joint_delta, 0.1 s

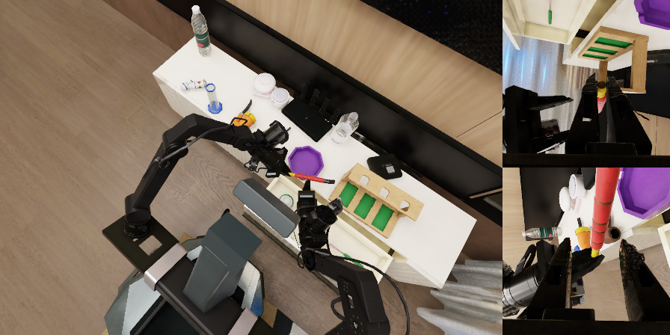R joints 44 98 -44 -54 -12 66, 399 -52 340, 78 49 -38, -21 -36 -91, 36. L joints -34 108 -90 16 -17 -142, 412 24 302, 19 -68 -70, 94 34 -7, 9. Camera 120 -45 1140, 25 21 -94, 64 -77 0

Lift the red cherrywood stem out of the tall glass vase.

R499502499500504499498 L499500502498499499491
